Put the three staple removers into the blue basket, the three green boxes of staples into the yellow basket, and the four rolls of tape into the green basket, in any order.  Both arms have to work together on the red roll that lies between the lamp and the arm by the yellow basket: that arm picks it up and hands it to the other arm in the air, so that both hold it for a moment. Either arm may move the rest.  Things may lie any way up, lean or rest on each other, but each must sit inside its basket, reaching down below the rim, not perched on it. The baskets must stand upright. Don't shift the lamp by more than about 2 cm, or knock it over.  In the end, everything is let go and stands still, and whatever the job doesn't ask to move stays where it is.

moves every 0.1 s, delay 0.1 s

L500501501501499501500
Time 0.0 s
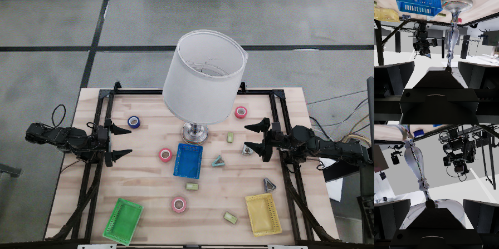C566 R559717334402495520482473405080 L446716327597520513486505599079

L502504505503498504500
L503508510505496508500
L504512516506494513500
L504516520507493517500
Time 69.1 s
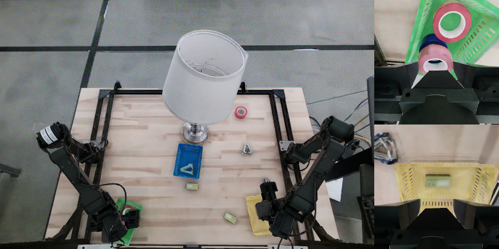C566 R577748265480598499514502401049 L431755248500595469600502505061

L499506500500500500514
L499502500500500500507
L500497500500500500506
L500495500
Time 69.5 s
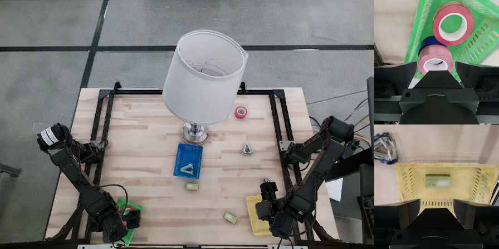C566 R577748265480598499514502401049 L431757248500595469600502505069

L500491499
L500488500
L500486500
L500486500
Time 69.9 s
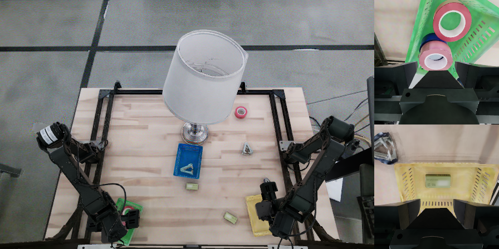C566 R577748265480598499514502401049 L431753248500595469600502505068

L500487500
L501487501
L503487503
L504487504
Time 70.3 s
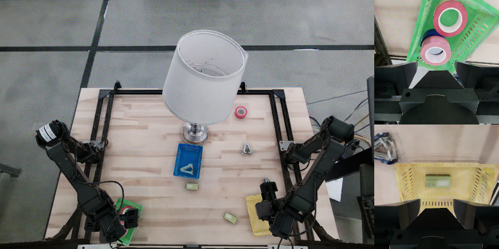C566 R577748265480598499514502401049 L431748248500595469600502506068

L504489505
L505490505
L504492505499500500510
L504493504499500500510
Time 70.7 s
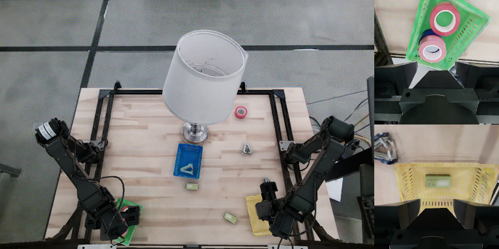C566 R577748265480598499514502401049 L433744250500595469600502506070

L502497503500500500507
L501498501
hold
hold
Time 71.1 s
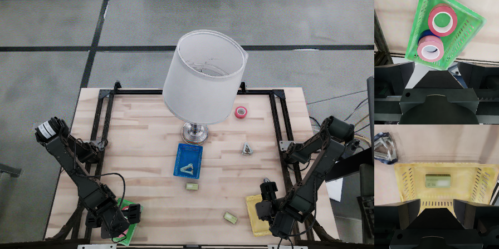C566 R577748265480598499514502401049 L434742251500595469600502506078

hold
R495501499500502499500
R490501499499503497500
R486501499499505495500
R486500499499506494500
R486500498499506494500
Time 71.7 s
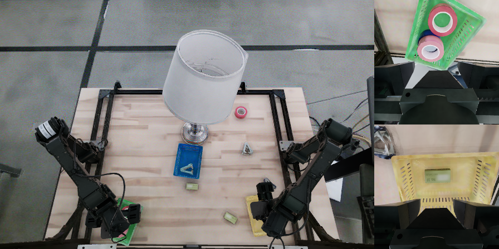C566 R573748265484599499509500400049 L434742251500595469600502506078

R485500498498506494500
R490500499499504496500
R491500499499504495500
R489500498499505494500
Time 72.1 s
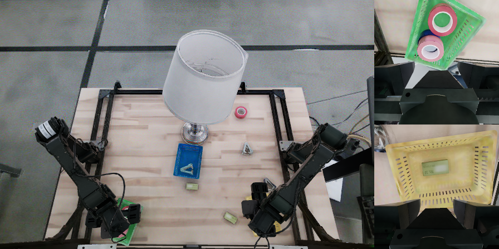C566 R568748265492600498501498400049 L434742251500595469600502506078

R485500499499507494500
R485499498499507494500
R490499499499505496500
R490500499499504495500
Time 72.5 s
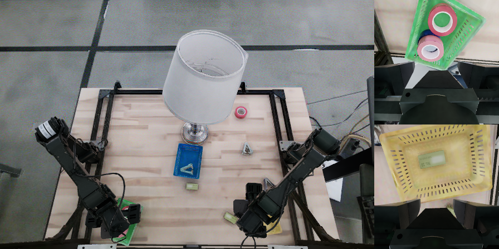C566 R563748264499600497492497400049 L434742251500595469600502506078

R488500499499505494500
R485499498498507494500
R485499498498507494500
R489499499499504496500
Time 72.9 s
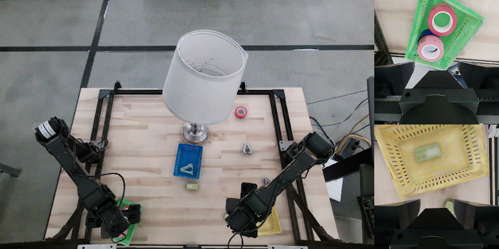C566 R558748264507600495484496401049 L434742251500595469600502506078

R490499499499504495500
R488500499499506494500
R485500498499507494500
R485500499499507494500
